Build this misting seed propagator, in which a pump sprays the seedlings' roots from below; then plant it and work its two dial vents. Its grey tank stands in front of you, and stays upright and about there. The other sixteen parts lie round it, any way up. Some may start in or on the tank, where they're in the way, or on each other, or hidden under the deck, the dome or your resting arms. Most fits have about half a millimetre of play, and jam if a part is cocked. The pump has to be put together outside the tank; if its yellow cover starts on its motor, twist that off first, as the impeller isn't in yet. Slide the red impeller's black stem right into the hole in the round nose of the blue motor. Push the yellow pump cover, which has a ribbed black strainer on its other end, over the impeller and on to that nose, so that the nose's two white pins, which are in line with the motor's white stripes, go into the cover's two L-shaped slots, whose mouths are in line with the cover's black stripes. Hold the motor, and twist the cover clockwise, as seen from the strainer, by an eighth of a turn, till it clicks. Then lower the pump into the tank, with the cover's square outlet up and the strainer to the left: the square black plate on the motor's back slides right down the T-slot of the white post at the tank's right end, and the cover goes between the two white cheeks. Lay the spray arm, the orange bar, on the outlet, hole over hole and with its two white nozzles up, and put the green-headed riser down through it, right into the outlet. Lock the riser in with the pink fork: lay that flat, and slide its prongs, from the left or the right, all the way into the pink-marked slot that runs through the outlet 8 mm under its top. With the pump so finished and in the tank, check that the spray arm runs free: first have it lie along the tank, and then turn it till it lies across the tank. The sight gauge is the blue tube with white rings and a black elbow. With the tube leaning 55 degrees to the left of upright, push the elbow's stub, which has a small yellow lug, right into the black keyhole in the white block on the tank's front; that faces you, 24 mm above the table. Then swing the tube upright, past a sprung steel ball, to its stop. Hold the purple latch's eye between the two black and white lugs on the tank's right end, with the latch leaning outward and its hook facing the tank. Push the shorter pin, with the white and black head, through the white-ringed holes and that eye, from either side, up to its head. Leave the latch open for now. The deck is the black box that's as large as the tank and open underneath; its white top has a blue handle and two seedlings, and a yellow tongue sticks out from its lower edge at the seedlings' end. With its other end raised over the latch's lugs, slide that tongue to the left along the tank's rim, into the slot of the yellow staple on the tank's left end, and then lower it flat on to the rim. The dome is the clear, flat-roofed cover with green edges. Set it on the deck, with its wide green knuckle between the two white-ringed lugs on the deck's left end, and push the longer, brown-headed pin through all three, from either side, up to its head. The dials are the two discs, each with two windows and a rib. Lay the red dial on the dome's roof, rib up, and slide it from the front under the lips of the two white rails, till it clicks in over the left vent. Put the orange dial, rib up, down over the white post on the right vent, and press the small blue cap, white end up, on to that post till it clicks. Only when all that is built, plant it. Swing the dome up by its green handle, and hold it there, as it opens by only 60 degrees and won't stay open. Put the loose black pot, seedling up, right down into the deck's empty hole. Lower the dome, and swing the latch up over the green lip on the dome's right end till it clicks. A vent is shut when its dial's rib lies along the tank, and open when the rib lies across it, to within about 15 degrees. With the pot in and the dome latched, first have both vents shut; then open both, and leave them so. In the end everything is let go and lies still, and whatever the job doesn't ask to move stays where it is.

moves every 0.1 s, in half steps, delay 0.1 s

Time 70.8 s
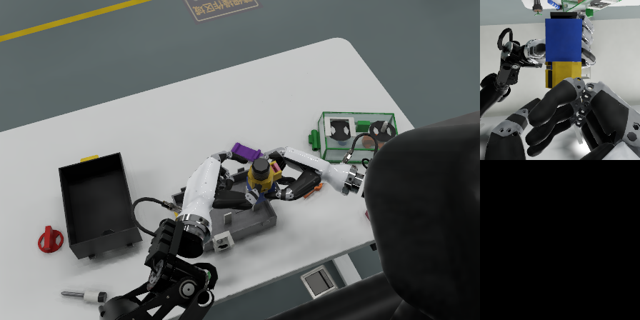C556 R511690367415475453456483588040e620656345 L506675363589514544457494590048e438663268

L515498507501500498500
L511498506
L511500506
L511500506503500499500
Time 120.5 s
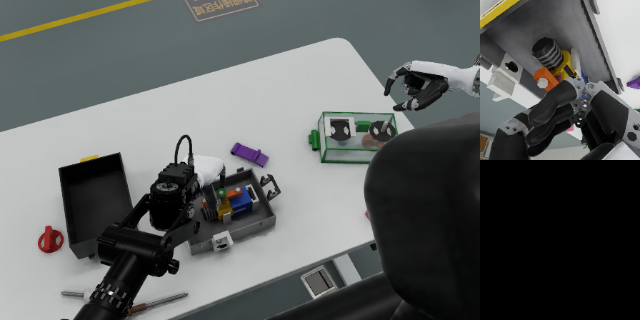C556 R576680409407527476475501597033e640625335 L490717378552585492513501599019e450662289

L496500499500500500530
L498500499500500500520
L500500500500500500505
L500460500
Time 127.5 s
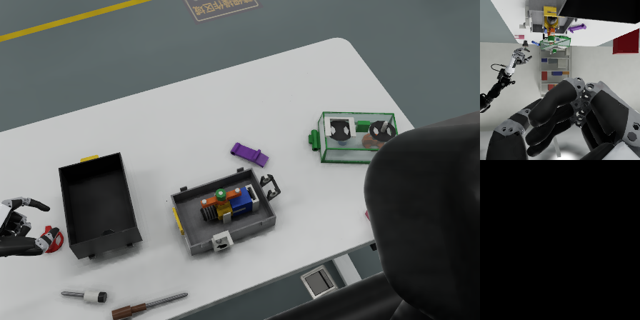C556 R577716388489552585451571450028e645634327 L420680343581528551447500585039e430650236

R499508496482508515500
R502510494482510515500
R502510494485510514500
R500510494482510515500
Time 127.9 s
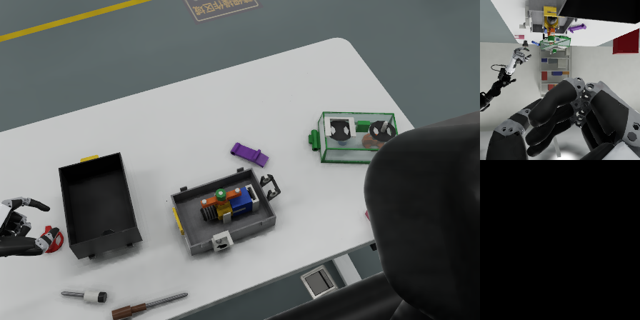C556 R577717387488560579440559446028e646636326 L420680343581528551447500585039e430650236

R500510494482510515500
R501506496491506510500
R501504498
hold
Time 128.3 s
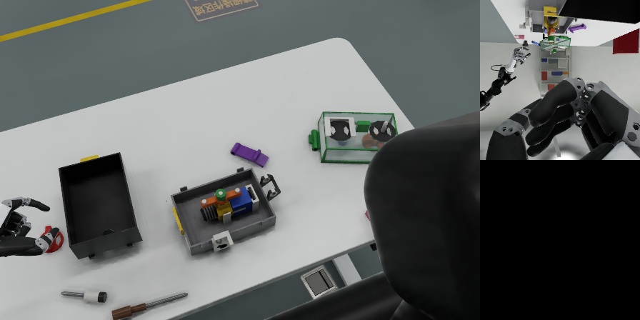C556 R577719386487565575434551444028e645638326 L420680343581528551447500585039e430650236

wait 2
R501506496488506511500
R501512492479512520500
R501516492476516524500
R501516490474516523500
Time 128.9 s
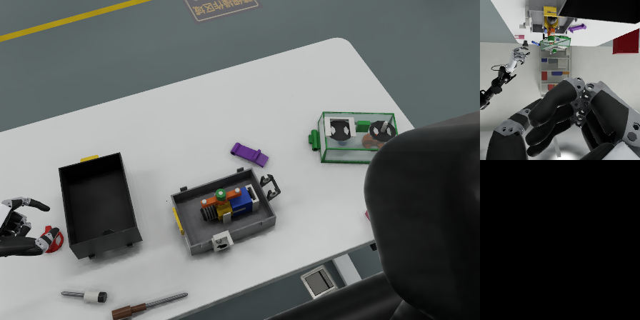C556 R577720385484572567425535444028e645640326 L420680343581528551447500585039e430650236

R502512494485510514500
R502510494487508513500
R500510494484510516500
R501512492484510516500
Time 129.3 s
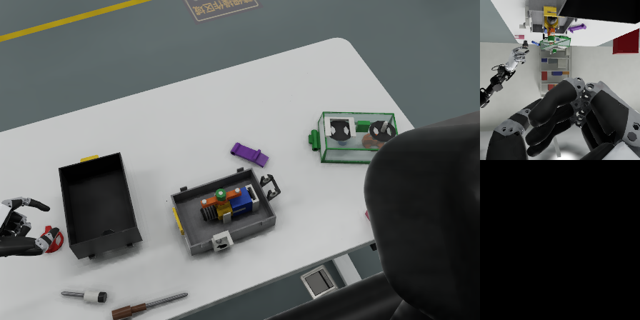C556 R577722384480578560417519447028e645643326 L420680343581528551447500585039e430650236

R501512492486512517500
R501512492484512516500
R501512492484512516500
R501506496491506510500e500520485
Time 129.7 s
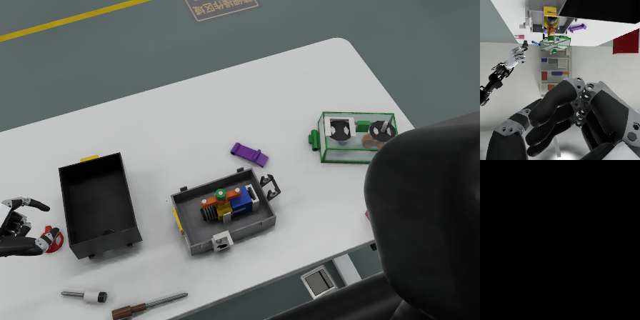C556 R577724382475581554412504453028e644646325 L420680343581528551447500585039e430650236

R501504498e502514488
hold
hold
hold
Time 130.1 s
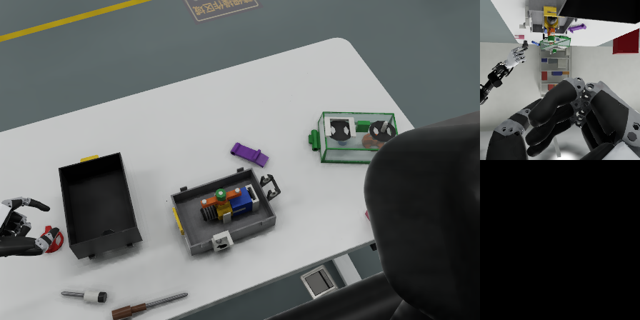C556 R577724382475581552411502454028e644649323 L420680343581528551447500585039e430650236

hold
R492518479
R487530462
R483532455
R488518473
R492518485e499524483
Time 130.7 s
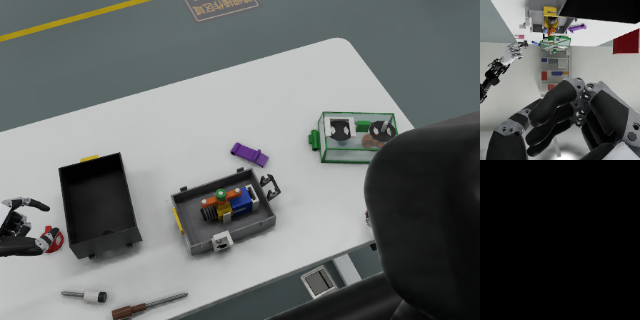C556 R575730376475581552411502454028e644652322 L420680343581528551447500585039e430650236

R496522492e495530482
R497526495
R497520497
R497516497
